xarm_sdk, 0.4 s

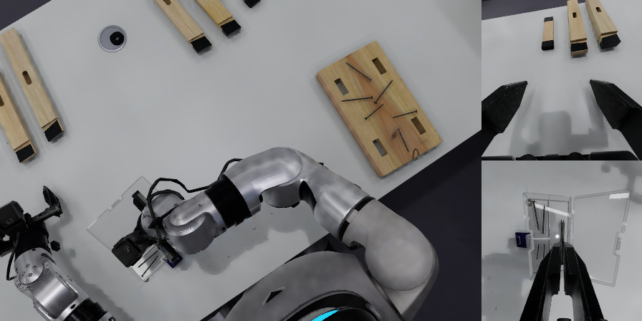R 236 122 50, 8 38 -92, 98 15 14, 2. L 415 278 32, 84 -1 -53, -8 -99 -10, 85. Camera 142 -9 773, 14 -10 -98, -58 -81 0
right.set_servo_cartesian([236.5, 121.6, 49.6, 171.1, -21.0, 101.8])
right.set_gripper_position(18)
left.set_servo_cartesian([414.9, 278.3, 32.5, -169.1, -57.0, -13.8])
left.set_gripper_position(850)

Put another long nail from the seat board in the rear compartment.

right.set_servo_cartesian([236.5, 125.1, 52.1, 169.9, -21.3, 103.3])
right.set_gripper_position(0)
left.set_servo_cartesian([414.9, 278.5, 32.7, -169.1, -57.0, -13.7])
